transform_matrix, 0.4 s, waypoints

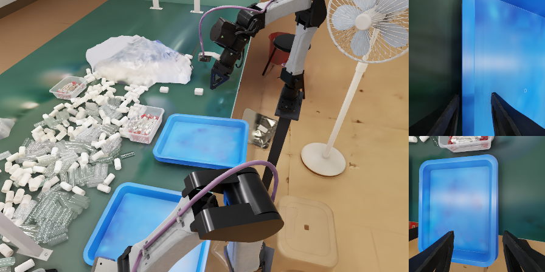R 273 -132 210, 37 31 -88, 19 -95 -26, 54. L 268 490 34, 42 -33 -84, 15 -89 43, 35. Camera 21 632 750, 25 -66 -71, -94 -35 0
right matrix: 0.910 0.186 0.370 0.273 0.066 -0.948 0.312 -0.132 0.409 -0.259 -0.875 0.210; gripper: 0.054
left matrix: 0.896 0.148 0.418 0.268 0.303 -0.892 -0.334 0.490 0.323 0.427 -0.845 0.034; gripper: 0.035

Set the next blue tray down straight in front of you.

right matrix: 0.911 0.186 0.369 0.273 0.067 -0.947 0.313 -0.132 0.408 -0.260 -0.875 0.210; gripper: 0.053
left matrix: 0.886 0.140 0.442 0.271 0.296 -0.904 -0.308 0.498 0.356 0.404 -0.842 0.041
